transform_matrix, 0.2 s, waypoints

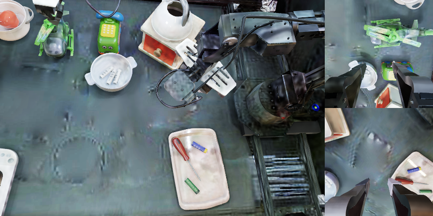R 7 -191 172, 0 1 -100, -77 -64 0, 29. L 181 143 197, -2 3 -100, 100 -6 -2, 46. Camera -253 3 713, 33 -18 -92, -7 -98 17
right matrix: 0.643 -0.766 -0.002 0.007 -0.766 -0.643 0.005 -0.191 -0.005 -0.002 -1.000 0.172; gripper: 0.029
left matrix: 0.065 0.998 -0.022 0.181 0.998 -0.064 0.028 0.143 0.027 -0.024 -0.999 0.197; gripper: 0.046

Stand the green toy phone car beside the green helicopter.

right matrix: 0.643 -0.766 -0.001 0.007 -0.766 -0.643 0.006 -0.191 -0.005 -0.004 -1.000 0.172; gripper: 0.030
left matrix: 0.066 0.997 -0.031 0.165 0.997 -0.065 0.052 0.157 0.050 -0.035 -0.998 0.192
